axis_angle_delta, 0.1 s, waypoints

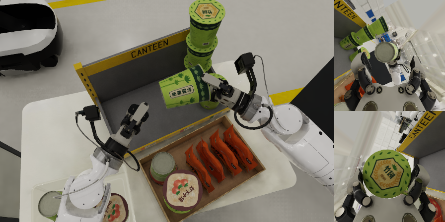R 526 -125 356, 66 73 16, 33 -10 -94, 116. L 494 38 355, 62 -74 25, -44 -6 90, 103. Camera 196 63 897, 44 -13 -89, -28 -96 0

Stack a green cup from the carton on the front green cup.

right position: 3.2 -4.7 -0.5; rotation: -1.00 -0.01 -0.03 21.8; gripper: 7.5
left position: -2.7 4.7 -1.2; rotation: 0.98 -0.15 -0.13 22.2; gripper: 10.4
